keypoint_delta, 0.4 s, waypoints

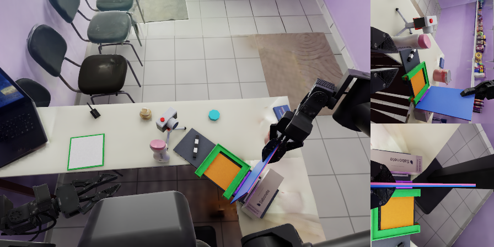R 258 671 214, -31 86 -40, -78 0 62, 5. L -222 713 149, 82 34 46, 48 0 -88, 25. Camera 919, 0 89 45, 100 0 0

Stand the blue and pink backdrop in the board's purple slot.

R502520497496500505504500499 L501500500502500496498500504
